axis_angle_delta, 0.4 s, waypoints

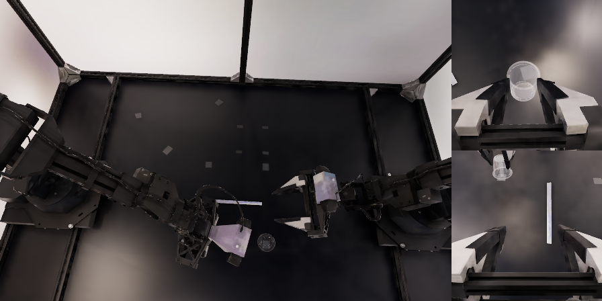R -24 -103 94, -6 88 -48, 100 7 0, 60. L -99 77 49, -2 -7 -100, -97 25 0, 31. Camera -202 17 782, 42 2 -91, 6 -100 0

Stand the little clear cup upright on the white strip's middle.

right position: 0.6 1.0 0.4; rotation: 0.99 0.01 -0.15 7.2; gripper: 6.0
left position: 3.9 -2.5 2.6; rotation: -0.96 0.19 0.22 26.4; gripper: 2.1
